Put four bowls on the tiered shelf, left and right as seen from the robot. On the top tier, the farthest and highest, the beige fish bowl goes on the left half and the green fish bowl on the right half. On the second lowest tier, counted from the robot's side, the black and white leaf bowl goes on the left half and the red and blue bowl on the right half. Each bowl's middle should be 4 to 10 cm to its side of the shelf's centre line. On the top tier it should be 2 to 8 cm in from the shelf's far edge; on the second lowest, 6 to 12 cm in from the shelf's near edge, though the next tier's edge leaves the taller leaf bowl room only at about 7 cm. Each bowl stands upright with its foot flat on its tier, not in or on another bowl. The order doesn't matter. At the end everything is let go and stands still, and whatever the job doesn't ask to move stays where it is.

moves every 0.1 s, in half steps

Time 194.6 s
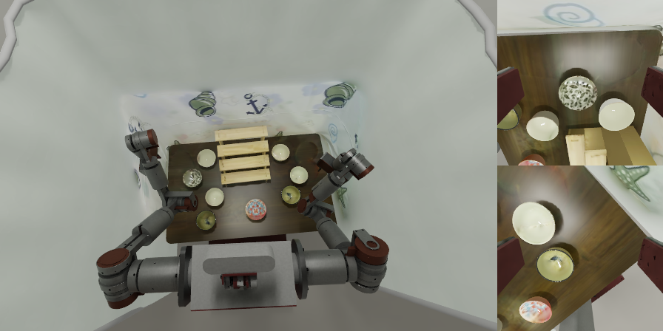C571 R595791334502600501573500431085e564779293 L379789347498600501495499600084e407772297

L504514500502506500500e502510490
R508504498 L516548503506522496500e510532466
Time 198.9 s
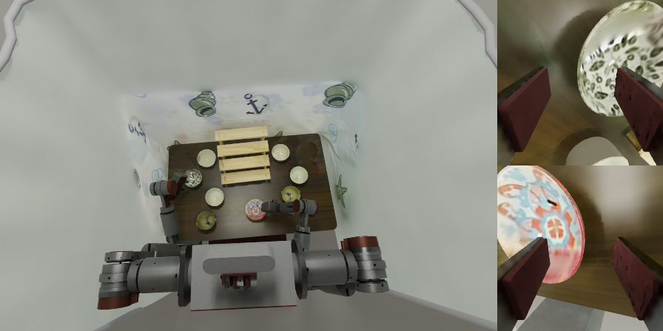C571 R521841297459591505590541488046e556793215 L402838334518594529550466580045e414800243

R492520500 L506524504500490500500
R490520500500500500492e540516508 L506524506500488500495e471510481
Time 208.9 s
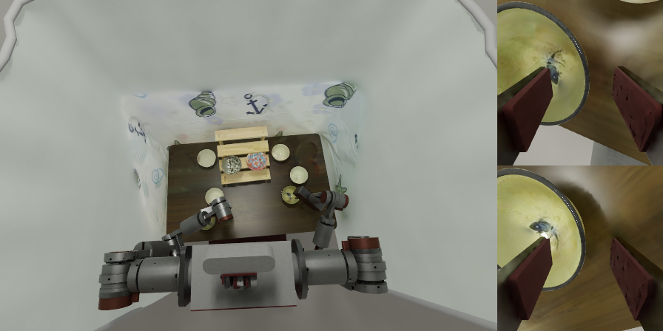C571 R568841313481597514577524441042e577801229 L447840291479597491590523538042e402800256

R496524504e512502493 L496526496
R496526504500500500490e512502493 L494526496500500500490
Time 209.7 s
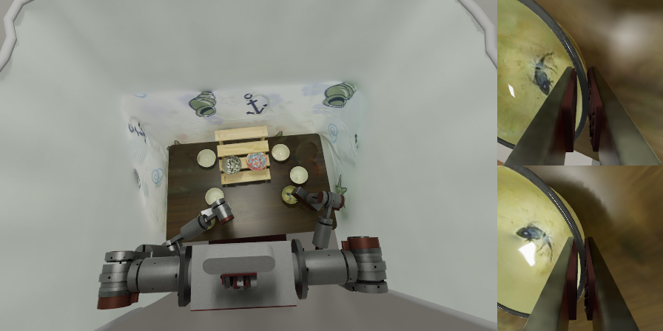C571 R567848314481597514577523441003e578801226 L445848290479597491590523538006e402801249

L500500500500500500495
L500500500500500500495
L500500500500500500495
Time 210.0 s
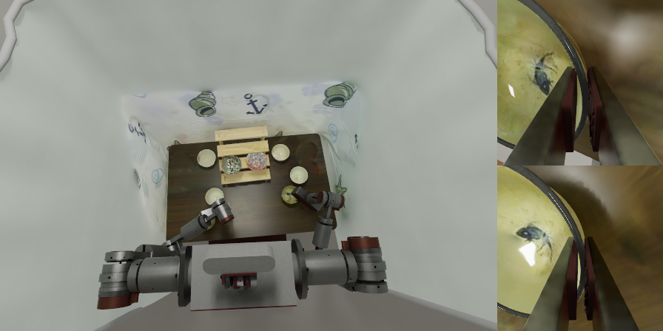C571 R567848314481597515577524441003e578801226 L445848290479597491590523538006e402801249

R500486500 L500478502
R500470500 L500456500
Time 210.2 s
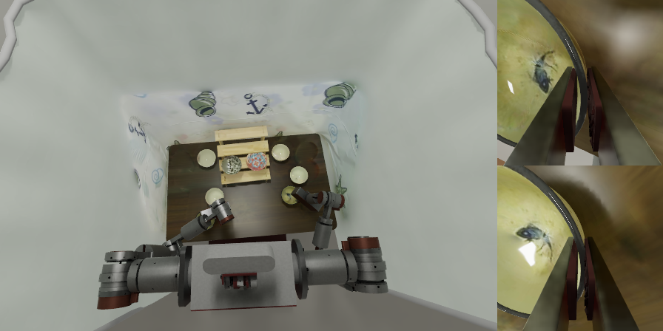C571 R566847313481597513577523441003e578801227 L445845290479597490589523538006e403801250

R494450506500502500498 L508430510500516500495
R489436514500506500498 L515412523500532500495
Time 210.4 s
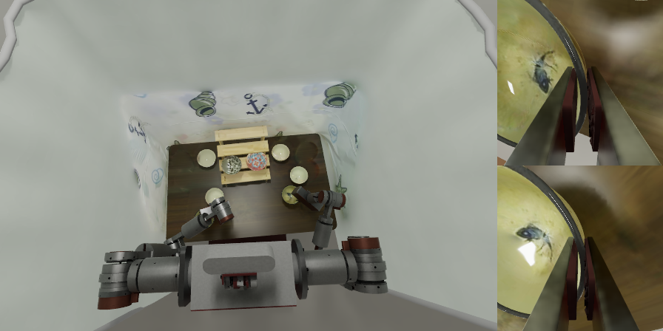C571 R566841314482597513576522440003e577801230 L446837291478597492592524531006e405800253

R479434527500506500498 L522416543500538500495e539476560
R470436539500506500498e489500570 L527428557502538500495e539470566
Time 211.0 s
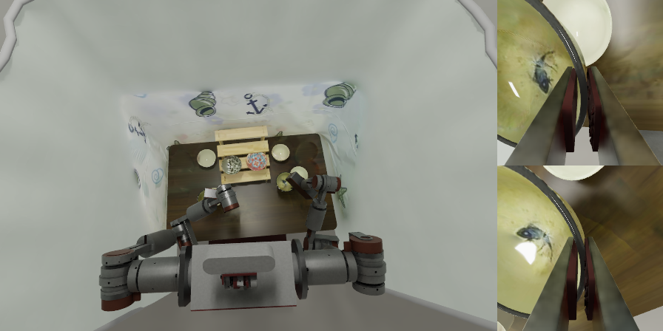C571 R556822328483597515571522434003e570798254 L454816310478597502597522488006e413789276

R455438560502506500498e484478587 L523444573502538500495
R455440560502506500498e488474586 L523444571500536500495
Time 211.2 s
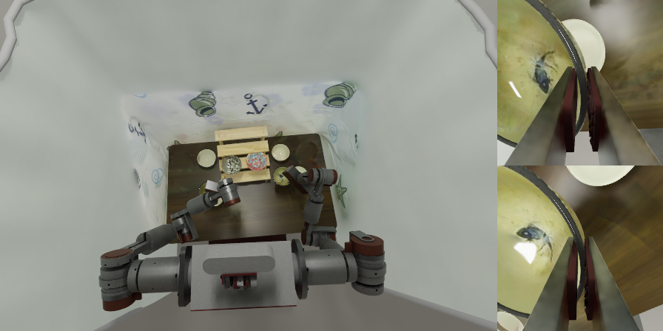C571 R551816334484597515570523432003e567796262 L456811318478597505594523475006e414784284

R459440558502504500498 L521444571500536500495
R459438558500506500498 L521444573502536500495
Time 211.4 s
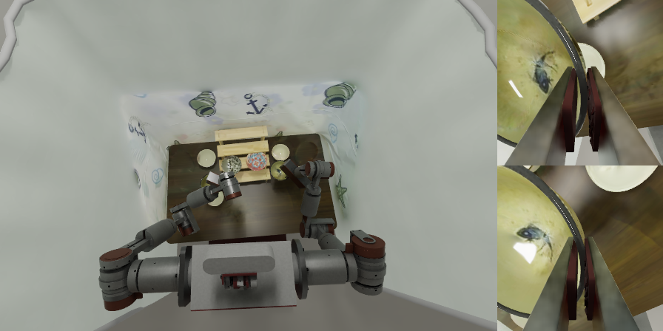C571 R547809340484597516568523430003e565792271 L458805325479597508590523462006e415778291

R453438562500506500498 L519444573502536500495e487432575
R451440564502506500498e482456579 L517442573500538500495e485428575
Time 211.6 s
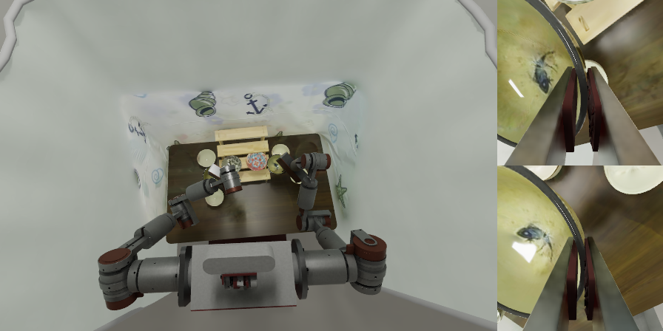C571 R541803346484597516566523429003e562788279 L461799332481598511583522449006e414771299

R451442566502508500498e488454578 L513442575500538500495
R451444570500506500498 L515442577502536500495
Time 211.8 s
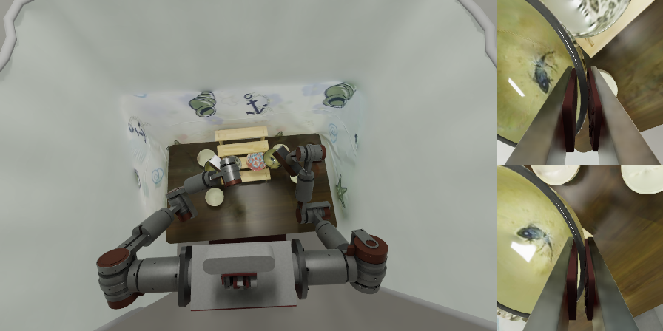C571 R537798353485598516564522427003e560783287 L463793340483598513575522437006e413764305

R451444574500506500498 L515442577502536500495
R447442572502506500498 L513442577502536500495
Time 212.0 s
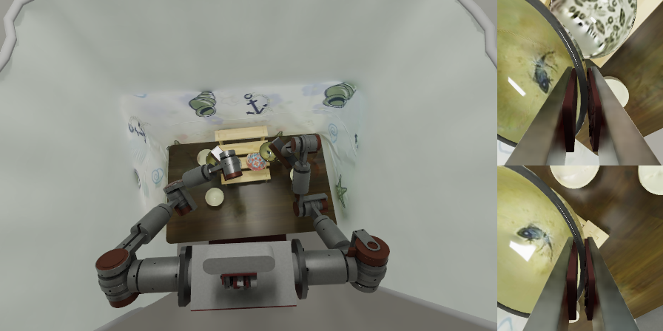C571 R531792360485598516563522425003e557776294 L464788348485597516565522428006e412757311

R447442572502506500498e487434569 L511444577500538500495
R447444572500506500498e493430570 L511444577500538500495
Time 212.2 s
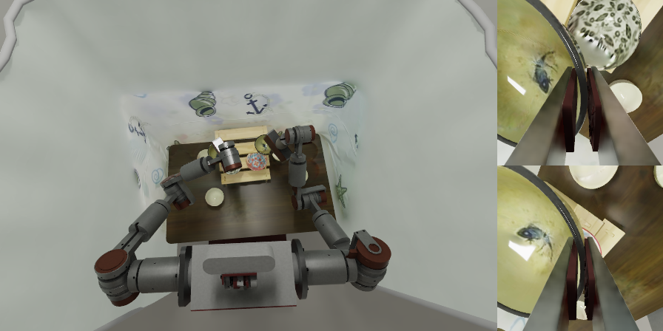C571 R525787368486598517560522423003e555769300 L466782356487598518554522418006e411749315

R455448566500504498498 L511446573502532498495
R459452560502506500498 L509450566502528498495
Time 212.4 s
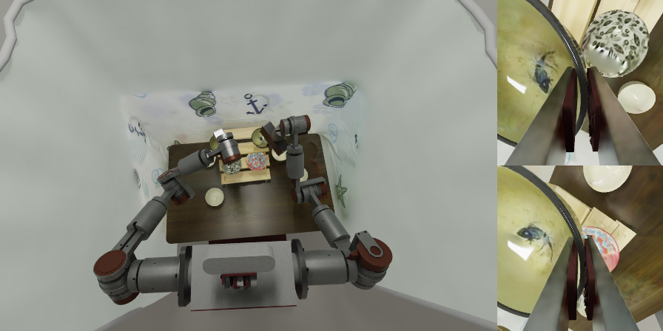C571 R521782375487598517559522422003e553763306 L467777364490598520544522413006e410743318

R468466541 L504468544500522500495
R481478523e507472526 L501480526500514500495
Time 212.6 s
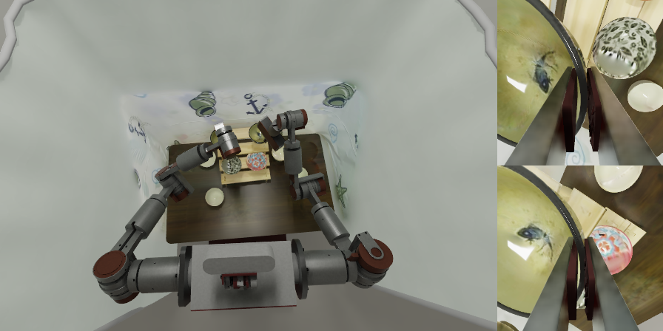C571 R518779378486597518558523422003e552759309 L467774367491598520537522410006e410738320

R493490512e513486517 L501492512500506500495
R500496504 L500496504
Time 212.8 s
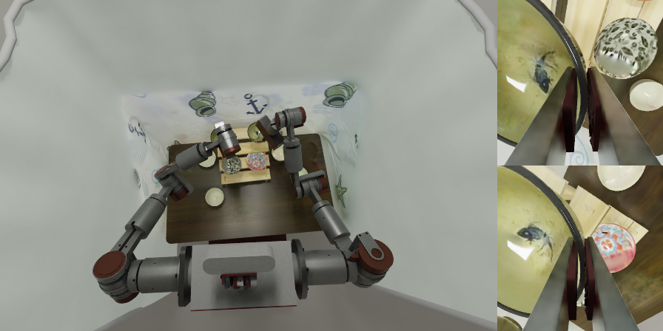C571 R517778379486597518558523422003e553757310 L467774368492598520536522409006e409737320

R500500500
hold
R498506506 L502506508
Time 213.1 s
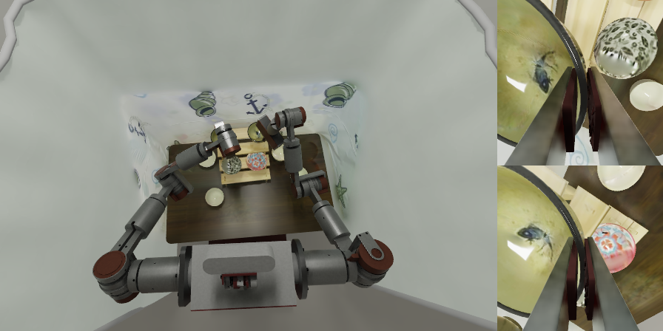C571 R517778379486597518558523422003e553757310 L467774369492598520536522409006e410737320

R493510512 L505512516
R491510516 L505514520
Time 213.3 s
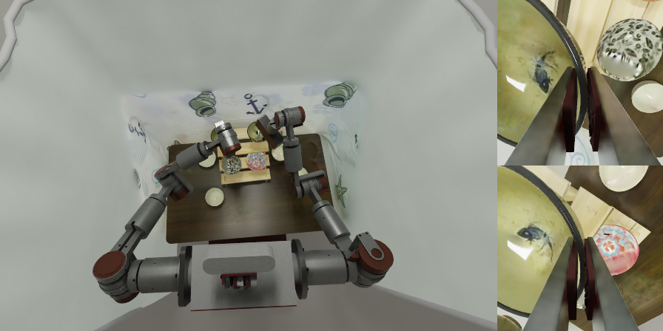C571 R516779380486597518558523422003e553757310 L467775370492598520536522409006e410737320

R491510516 L505516520
R493510514e514498509 L505516520
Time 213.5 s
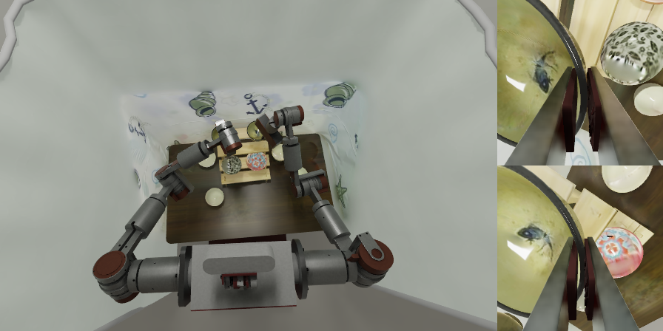C571 R515780382486597518558523422003e553756311 L468777373492598520536522409006e410737321

R493512514e518498511 L507514520
R493512516 L507514520502500500495e512508495
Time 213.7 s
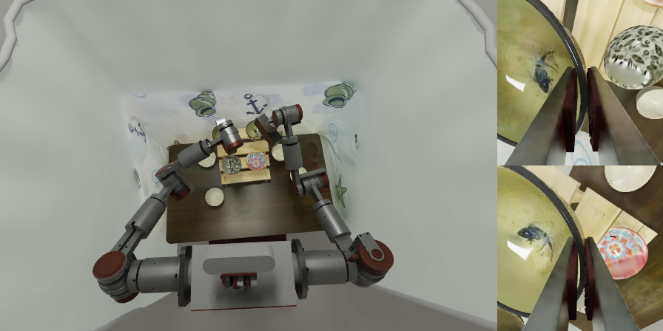C571 R515782383486597518558523422003e554756312 L468778375492598521536522409006e411736320

R493510516502500500498 L507514518e512508495
R493510516 L507516518
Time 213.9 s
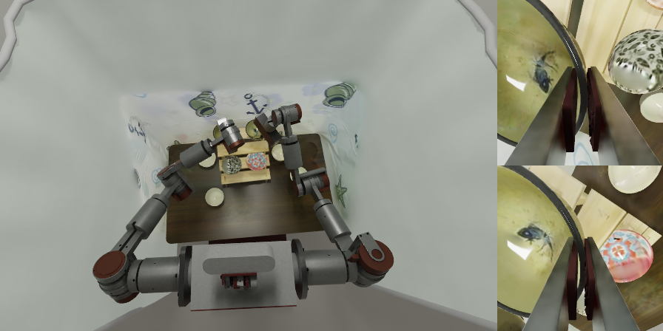C571 R514783385486597518558523422003e554756312 L469780377492597521536523409006e413737320

R493512514 L505516520
R491512514 L505516520
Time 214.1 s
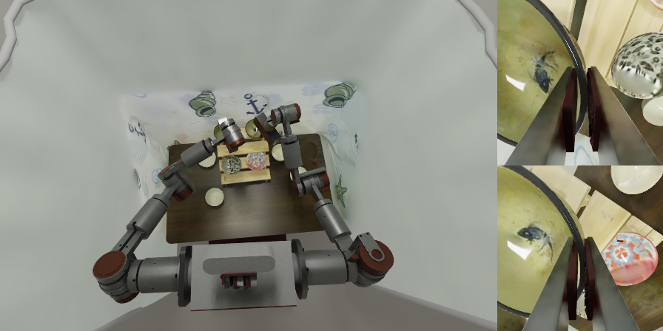C571 R513784387486597519558523422003e554755312 L470782379492597521536522409006e413737320

R491510516 L505514520502500500495
R493510514502502500498e512496509 L507514520
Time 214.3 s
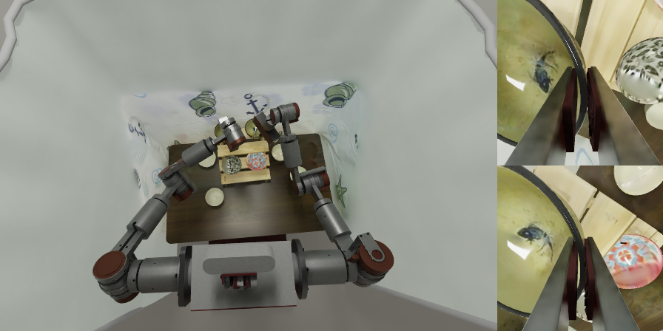C571 R512785388486597519558523422003e555755313 L470784381492597521536523410006e414736320

R496510510e514500507 L507516518
R498512508 L505516514
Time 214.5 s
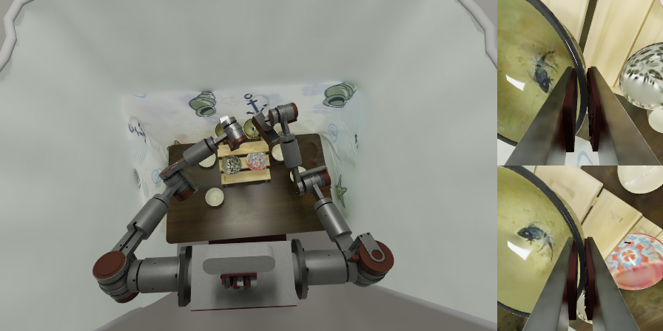C571 R511786389486597519558524422003e555755313 L471785383492597521536523410006e415736320

R498512504 L503514512
R500510502 L502512508
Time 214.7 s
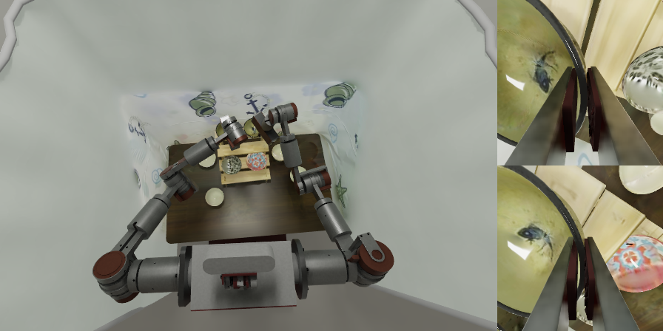C571 R511787390486597520557524422003e556755313 L471787384492597521536523410006e416736320

R500508500 L500512504
R500508500 L500510500
